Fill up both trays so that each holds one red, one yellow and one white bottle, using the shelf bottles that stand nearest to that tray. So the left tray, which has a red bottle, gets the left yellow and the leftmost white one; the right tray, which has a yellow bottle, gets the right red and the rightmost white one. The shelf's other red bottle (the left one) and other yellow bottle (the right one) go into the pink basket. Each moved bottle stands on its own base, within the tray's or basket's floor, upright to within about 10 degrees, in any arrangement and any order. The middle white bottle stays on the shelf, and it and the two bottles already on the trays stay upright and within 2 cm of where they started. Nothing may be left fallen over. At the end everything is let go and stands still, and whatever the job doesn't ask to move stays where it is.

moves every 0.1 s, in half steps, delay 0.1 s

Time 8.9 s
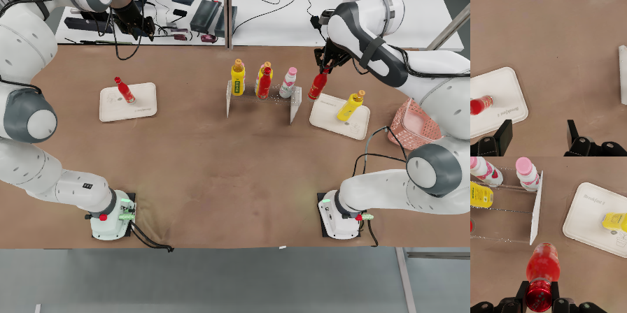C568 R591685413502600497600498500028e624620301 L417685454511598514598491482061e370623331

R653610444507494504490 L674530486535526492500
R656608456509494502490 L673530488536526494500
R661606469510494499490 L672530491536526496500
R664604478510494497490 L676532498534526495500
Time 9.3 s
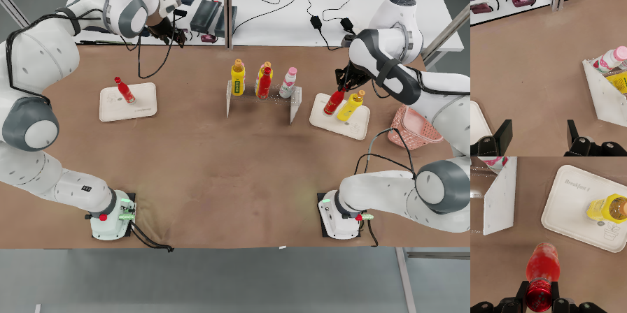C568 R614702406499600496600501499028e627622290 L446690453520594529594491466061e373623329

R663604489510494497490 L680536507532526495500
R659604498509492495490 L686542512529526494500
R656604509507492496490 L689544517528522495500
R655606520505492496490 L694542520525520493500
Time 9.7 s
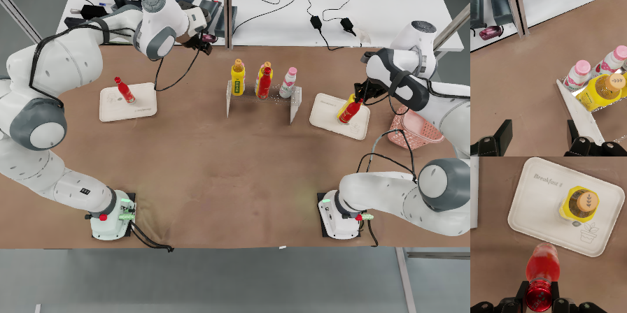C568 R635716404498600498600502499028e629622288 L469695451526588540588496453061e378624332

R638604529503492495490 L682536523521516492500
R625602534502492493490 L668532525517514493500
R591586531502492493490 L628526527511508495500
R563568526500492494490 L595520530509504495500
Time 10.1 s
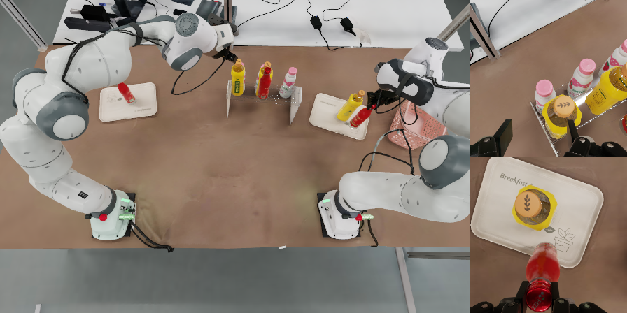C568 R658733406497600500600503498028e631621298 L498704450533582546582499443061e388632343

R536538519500492494490 L555506528508500498500
R521512517503492495490 L530494525506498498500
R514496515505492495490 L516486521
R514488513505492496490 L509484516
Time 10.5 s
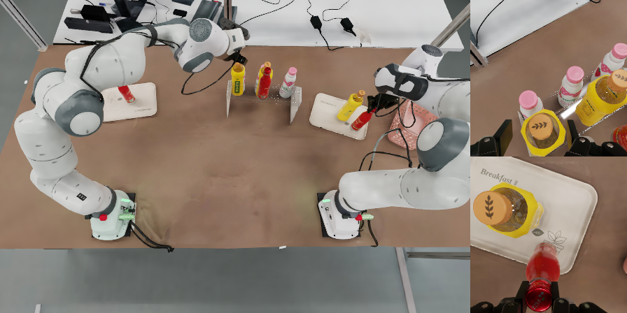C568 R662741407498600498600502498028e632620306 L507707452535581547581499441061e393637348

R511490511505492496490 L506486513
R511490509505492496490 L505490511
R510492508503492497490 L506494507
R509494502501494498490 L505498505
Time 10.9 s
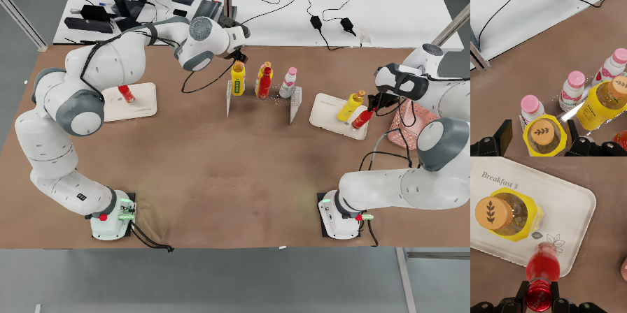C568 R663740409499600500600501500028e632620307 L507705454535580548581500442061e393637348

R506496500 L503500503
hold
hold
hold
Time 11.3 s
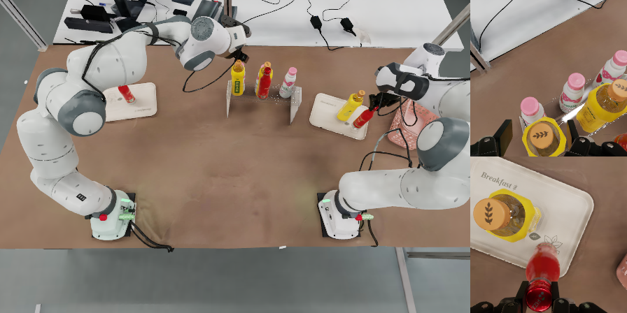C568 R664740409500600500600500502028e632620307 L508705454534580549582500442061e394638349

hold
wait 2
R503514503 L499520496
R506528509 L501540496
R506542509 L501558496
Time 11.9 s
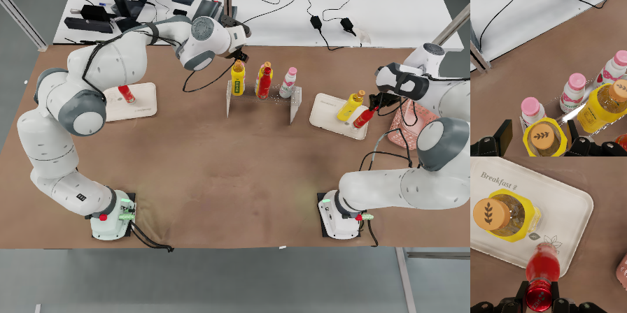C568 R664740409500600500600500503028e632620307 L508705454534580549582500442061e394638349

R505556505 L502568493
R502554501 L503554495
R502548499 L500536494
R499532498 L498516494
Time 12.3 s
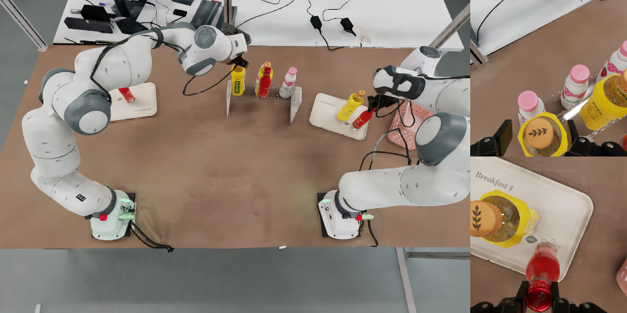C568 R665744410501600500600499503028e632620310 L508715454533581548582501443061e396640351

R499522498 L498504494
R498514499 L498498494
R498512499 L498498494
R498512499 L496498495
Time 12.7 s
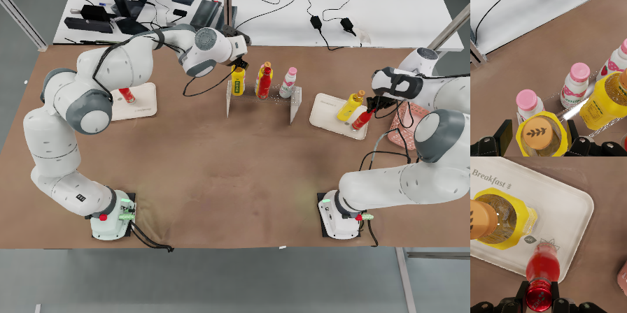C568 R665746410501600500600499503028e632620312 L508716454533581548582501442061e396640351

R498512499 L496498495
R498512499 L496500493
R496512499 L494500493
R494508500 L494498493
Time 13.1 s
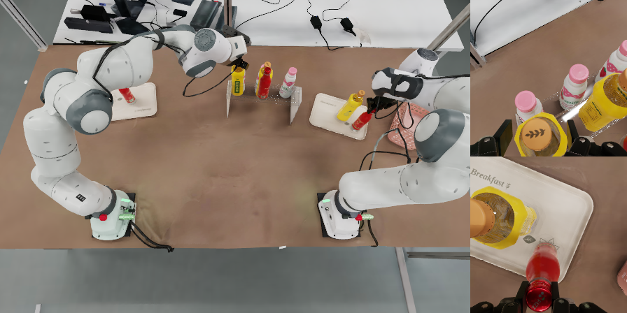C568 R666747410501600500600499503028e632620312 L509716454535580548582500442061e396640351

R494504502 L492496494
R496500501 L493494496
R496500501 L493494496
R496500501 L495494497
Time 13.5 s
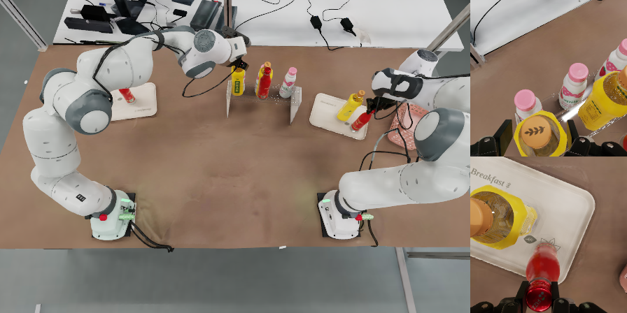C568 R665748410500600500600500503028e632620313 L509716454535580549581500442061e396640351

R496500501 L498498499
R496500501
hold
hold
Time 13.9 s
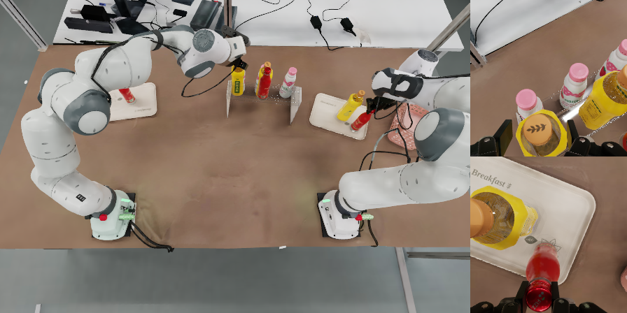C568 R665748410499600500600501502028e632620313 L508716454535580549582500442061e395639350

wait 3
R498500501500500500531 L502502501500500500460
R498500501500500500531 L502502501500500500460
R500500500500500500531 L502502501500500500460
R502500499500502500524 L501500502500500500460
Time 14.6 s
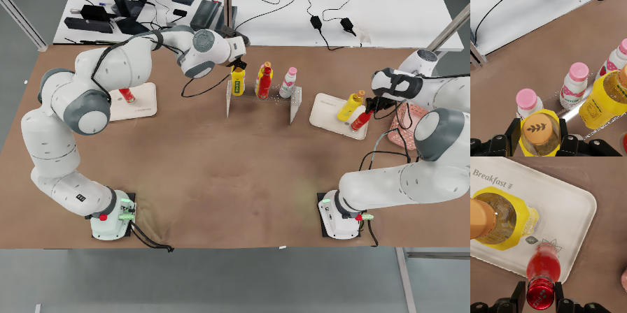C568 R665748410499600500600501503042e632620313 L508716454534580549582500442037e395639350

R502500499500502500511 L501500502500500500471
L502500501500500500471
L502500501500500500471
hold
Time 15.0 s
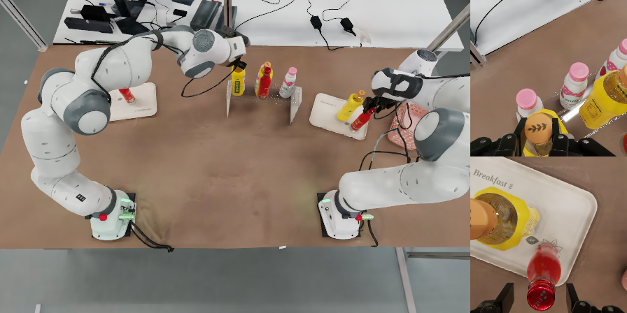C568 R665748410499600500600501503059e632620313 L508716454534580549582500442029e395639350

R502488499 L502480501
R502476499 L502460501
R498452501 L500416500
R496430499 L501376498
R484400496 L500334494
R474380495 L499310490
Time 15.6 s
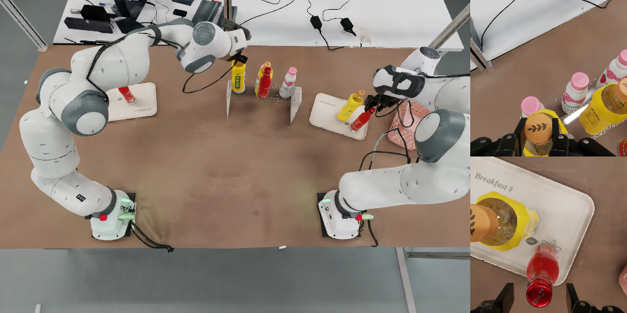C568 R665744411499600500600501503059e632620311 L508706455533580550583501444029e395638349

R454366498 L476306488496506501490
R441362497 L455314487496508499490
R425368500 L407354486496508499490
R415378500 L368392486496508499490
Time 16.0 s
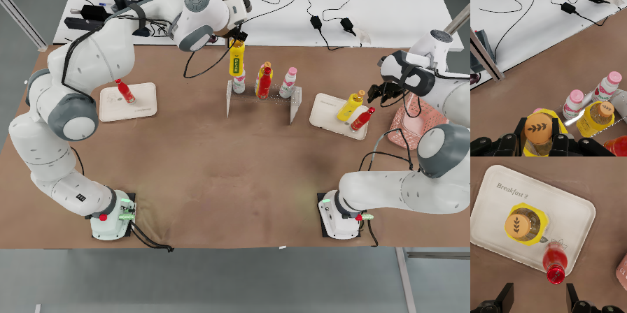C568 R659726412498600501600502503059e631620302 L504677454533580551584501445029e391633343

R404392503501502496500 L331444482496508501490
R396402506 L310482471496508501490
R389414505 L298512459499508502490
R386422506 L297524456501506502490
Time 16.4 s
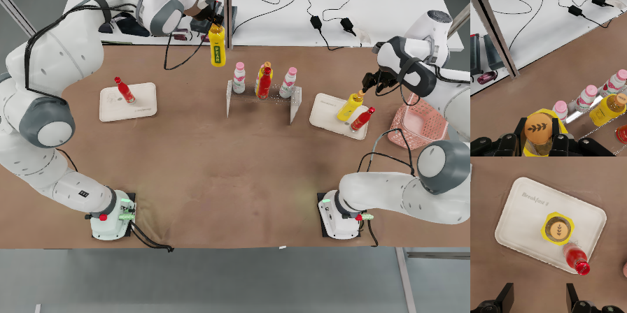C568 R645711414498600502600501504059e629621296 L482665455534580549583499444029e380626333

R382432507499504498500 L295528454502506501490
R380438508 L295528454
R378446508501504498500 L296524458504504499490
R376450509501506496500 L298522459504504499490
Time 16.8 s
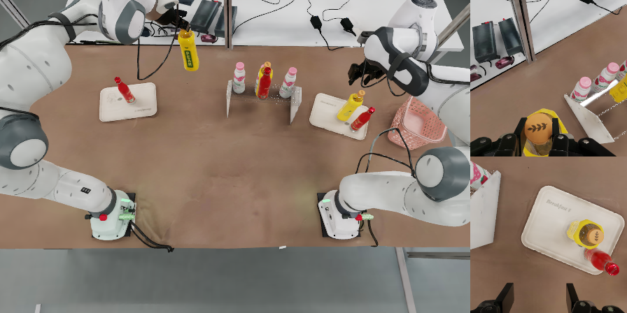C568 R626702417498600503600502504059e628621295 L452668452534581547582499443029e370620317

R374456509501506496500 L303518460506504498490
R373462512499504496500 L308518463506504498490
R374470516 L312516464506506498490
R373476520498504499500 L314516464506506498490
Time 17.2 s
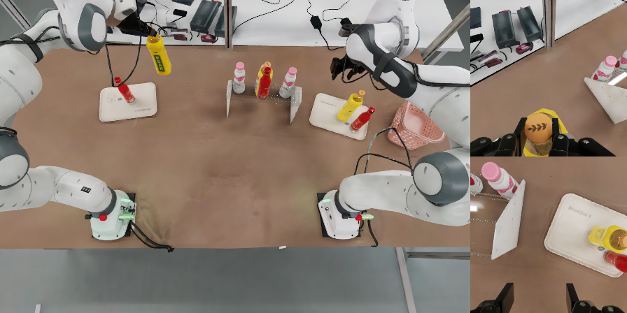C568 R606696418499600506600501504059e626621296 L421671449533581548583499444029e363619303

R372480524498506499500 L316516463504506499490
R371482527497506497500 L318514462504506499490
R371482527499506496500 L320512464503506497490
R369480527 L325510465503508497490
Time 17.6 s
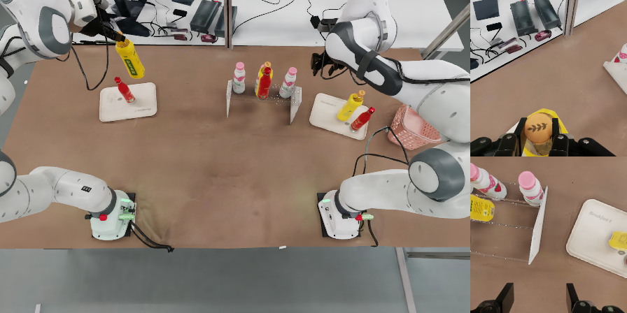C568 R586693420498600507600501504059e624620301 L391675446532582548583500445029e357620295

R369480527 L325516467505508496490
R369480527 L328522470505508496490
R369482529497504497500 L341548473505508496490
R372484531499504496500 L353572476506506498490
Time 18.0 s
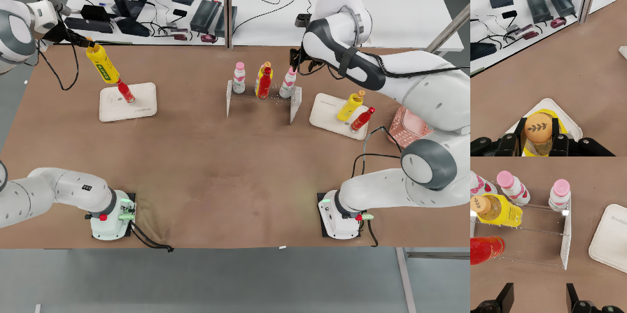C568 R566691423497600508600502504059e620620309 L361679442532582548583499444029e353621291

R380486531498504494500 L391610482506506498490
R391488532500504492500 L421642490506506498490
R409490531500504492500 L457668503506506500490
R423492531502504491500 L480686512507504502490
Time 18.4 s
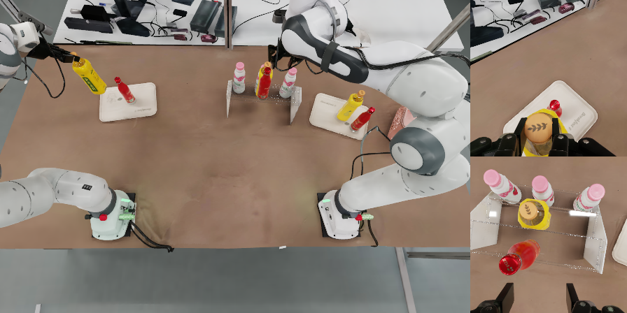C568 R546689425496600508600504504059e615622319 L343695437535581547582498443029e350622292

R447498527502504491500 L496676518505504503490
R465500524502506491500 L503662518505502503490
R484500519500506492500 L499622519505502505490
R498498515502506491500 L493588519505502505490
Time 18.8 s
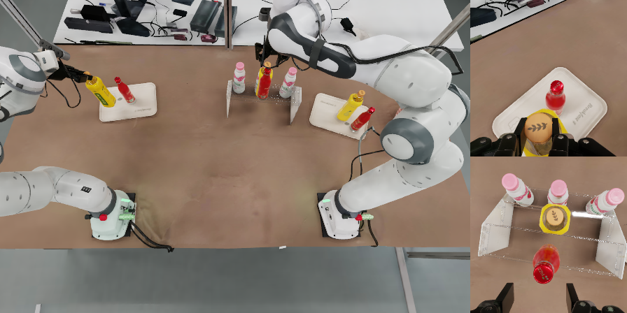C568 R536690427496600508600504504059e612623326 L343722437536580547582497443029e349621301

R506496513502504491500 L490548517505502505490
R509496510502504491500 L490520515505502505490
R508496508502504491500 L490502515507502504490
R508496508502504491500 L490494515507502504490
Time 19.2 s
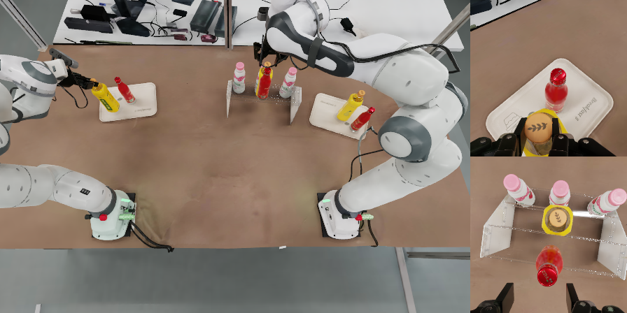C568 R535690427496600507600504504059e611624327 L343731437535581546582497443029e350620308

R505496509502504493500 L492494515507502504490
R502498508 L492494515507502502490
R502500506 L493496512507502502490
L494498510
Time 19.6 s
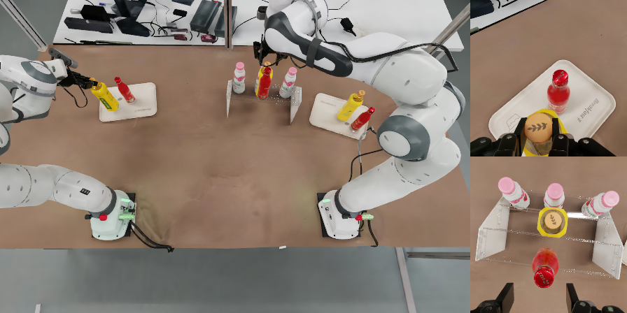C568 R536689428499600508600501502059e611624328 L342730438535580548582499442029e350620308

L496502507
L497504505
L499504502
hold
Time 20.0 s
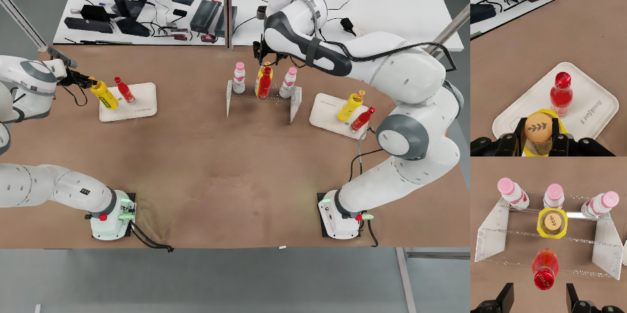C568 R536689429500600508600500502059e610625329 L342730439535580549581500442029e350620308

hold
hold
hold
hold
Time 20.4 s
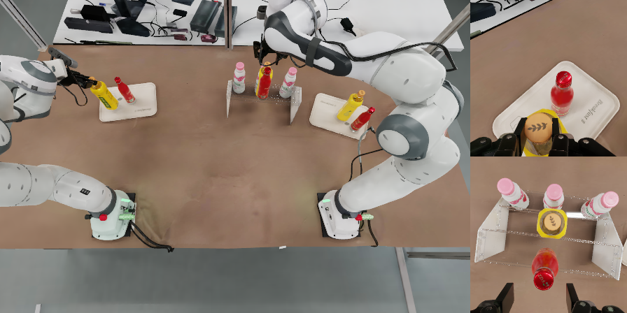C568 R536689429500600508600500502059e611625329 L341731439535580549581500442029e350620309

hold
R503514497 L502508499
R503528495 L502516499
R503550495 L499530498
R503570497 L499540498
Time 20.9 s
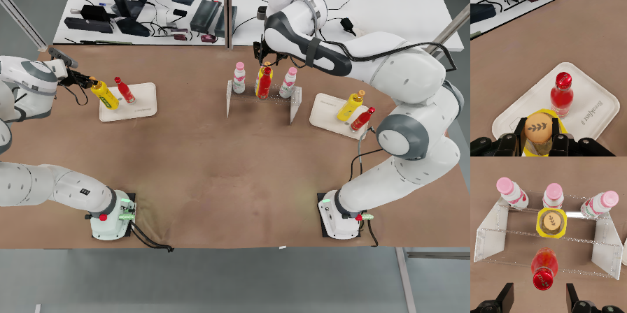C568 R536690428500600508600500502059e611625329 L342731440535580549581500442029e350620310

R502572499 L497542497
R502566499 L499538496
R502548499 L499528496
R501534502 L499520496
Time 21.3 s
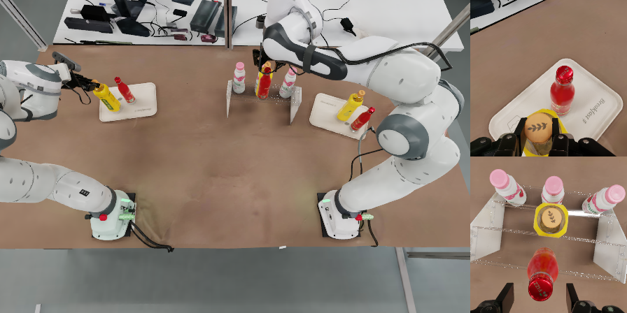C568 R537699428500600507600500502059e611625329 L342736440535580549581500442029e351620314

R499522502 L497512497
R499514502 L497506497
R499510502 L498504499
R499510502
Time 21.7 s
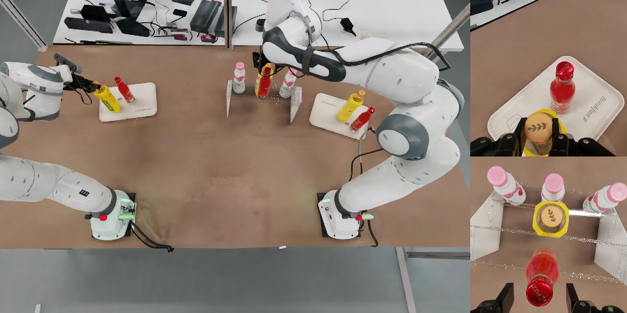C568 R537701428500600507600500502059e611625329 L342738439535580549581500442029e352620315

R499510502
R499510502
R501510502
R502506499
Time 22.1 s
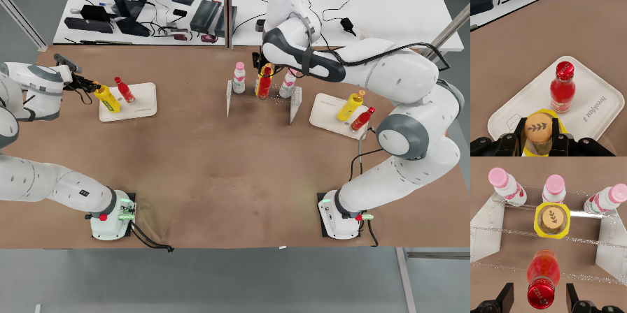C568 R536702428500600508600500502059e611625329 L342738439535580549581500442029e352620315

R504502499
R504498499
R504496499
R504494499
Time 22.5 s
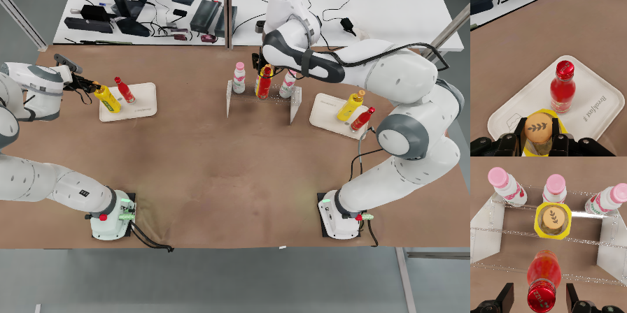C568 R536703428499600508600500502059e611625329 L342738439535580549581500442029e352620316

R504496499
R504496499
R503498497
hold
hold
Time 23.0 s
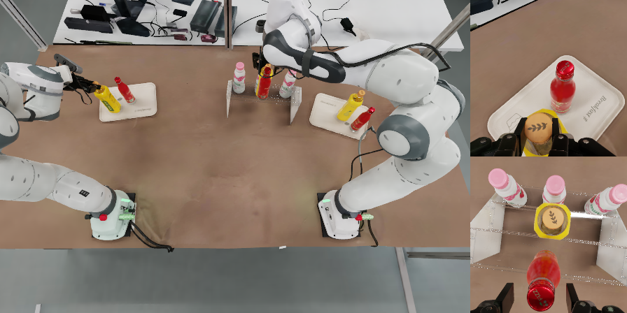C568 R536702428499600509600501502059e611624329 L342738439535580549581500442029e352620316

hold
hold
hold
R501500502500500500460 L500500500500500500540
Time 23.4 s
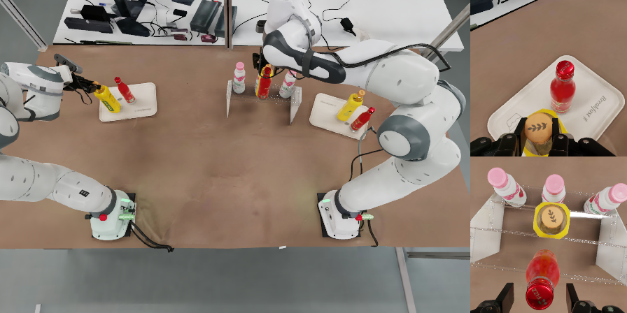C568 R536702428499600509600500502059e611624328 L342738439535580549581500442029e352620316

R501500502500500500460 L500500500500500500540
R500500500500500500460 L500500500500500500540
R498500501500500500460 L500500500500500500534
R498500501500500500473 L500498500500500500522
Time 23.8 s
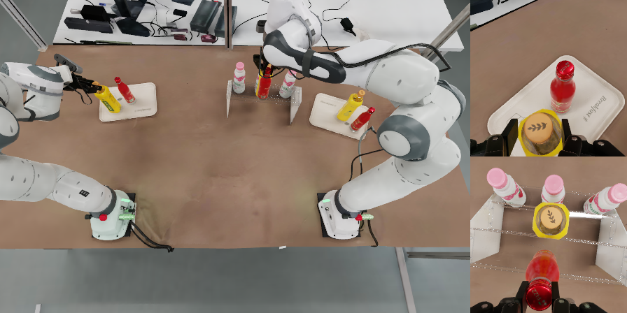C568 R537702428500600509600500502028e611624328 L342738439535580549581500442056e352620316

R498498501500500500473 L500498500500500500510
R498498501500500500473
hold
R498480501 L502486499
R498460501 L502476499
R498418501 L506452498
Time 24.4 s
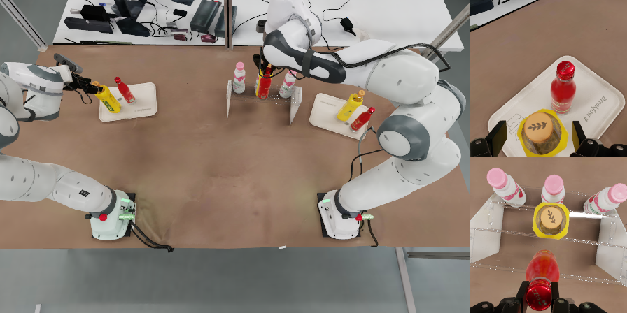C568 R537702428500600509600500502027e611624328 L341738440535580549581501442072e352620315

R498378501 L510430497
R508338500 L526400495
R519316501 L540376493
R558330501 L562368491500500494500
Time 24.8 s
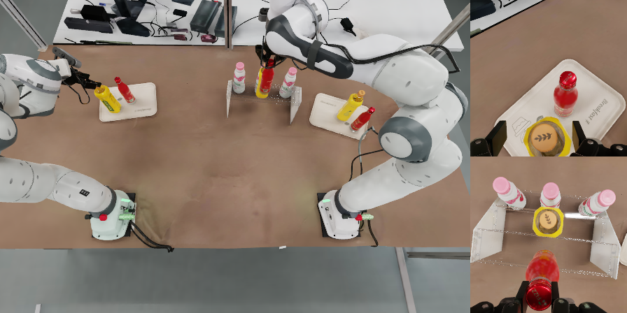C568 R538687428500600509600500501027e612624327 L343731442533581548581502441072e351620313

R594354501 L580368491
R637406502496494501490 L598388494
R663446497494492502490 L611408497
R673484490493492504490 L618436499498500499500
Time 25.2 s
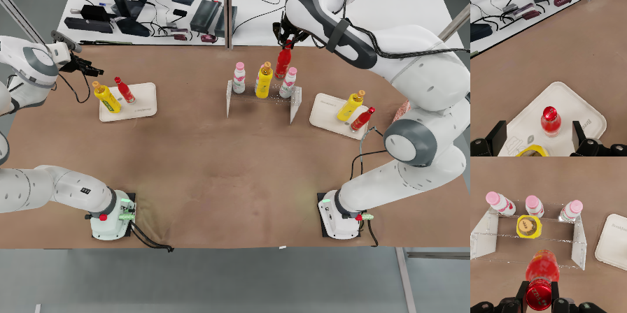C568 R553666428502599511600498499027e615622323 L355714445536580549580501441072e351620304

R675510481493494506490 L621452502
R673524474496494507490 L622468506497500503500
R671528472498494507490 L623476512
R667528475498492509490 L627488517499500502500
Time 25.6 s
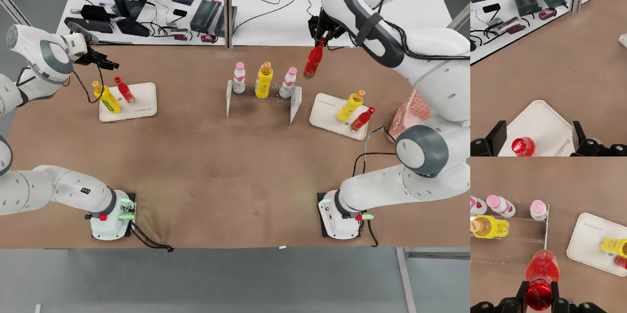C568 R579665429504600508600496499027e620621315 L373708446538579548579499439072e354620302

R664526476500492508490 L627498524
R663524481501492510490 L624510529499500502500
R660522486503492510490 L625518534
R660522488502492508490 L628522538499498502500
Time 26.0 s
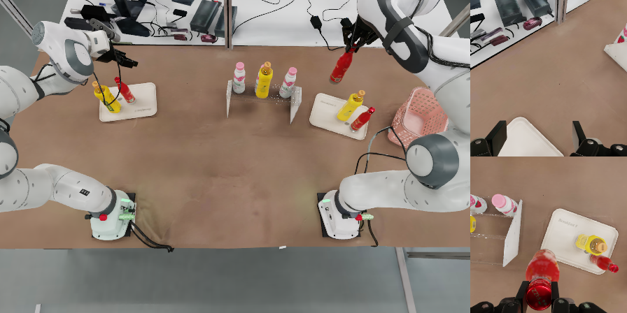C568 R612670426503600507600497499027e625620305 L395706448539579547577500437072e358619306

R661520489502492508490 L631524539499498502500
R664520493504492505490 L631526539498500501500
R666518494503492503490 L631526539
R669516498504492501490 L629526542498500501500
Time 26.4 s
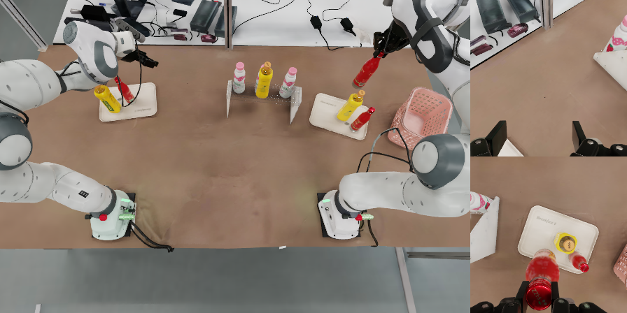C568 R639674424500600507600500499027e628620302 L416710452539580546576500435072e363620315

R672516499504492501490 L631526541
R673516503502492499490 L631526541499500502500
R676518508501494498490 L631526541
R680520513499494498490 L632526543500500500500
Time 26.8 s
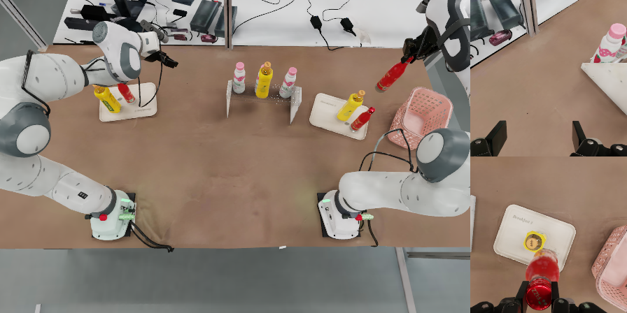C568 R666677421499600508600501499027e630620302 L436714456540580544575500433072e371622325

R683516519499494496490 L634526542
R687512524499492496490 L634526542502500499500
R688510528499492498490 L636526542500500500500
R686512530500494500490 L636526544
